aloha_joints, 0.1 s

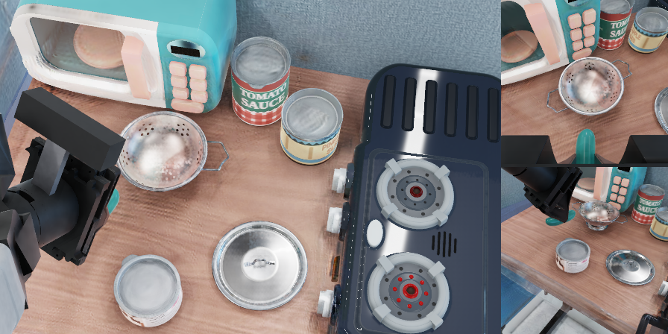R joints 25 74 38 -15 31 37, 295 70 54, 71 -23 -67, -35 -93 -6, 18. Camera -11 -161 793, 47 10 -88, 21 -98 0
[0.445, 1.284, 0.656, -0.270, 0.532, 0.640, 0.24]

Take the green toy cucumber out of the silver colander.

[0.468, 1.310, 0.607, -0.240, 0.533, 0.651, 0.00]
